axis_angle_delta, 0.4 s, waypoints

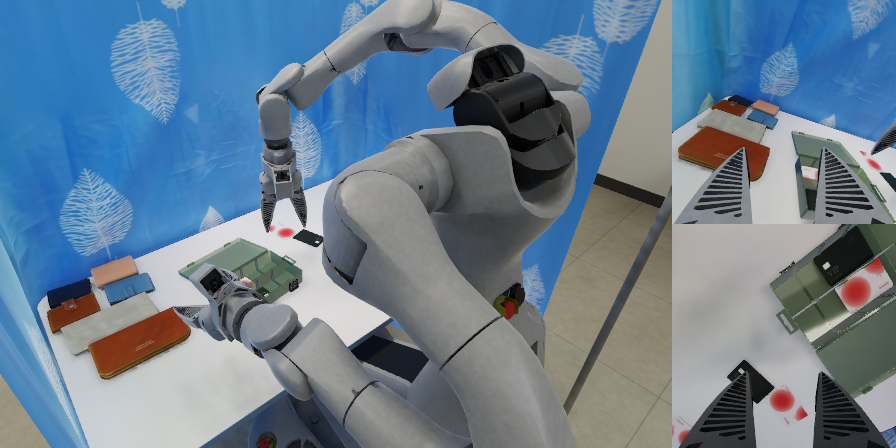R 516 -13 94, 6 -6 -100, 47 88 -2, 87. L 350 298 159, 92 0 -40, 13 -95 29, 94. Camera -309 504 756, 63 -53 -56, -64 -77 0

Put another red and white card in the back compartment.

right position: 5.7 -18.6 -0.9; rotation: -0.01 -0.06 -1.00 32.1; gripper: 8.7
left position: 0.0 0.0 0.0; gripper: 9.5
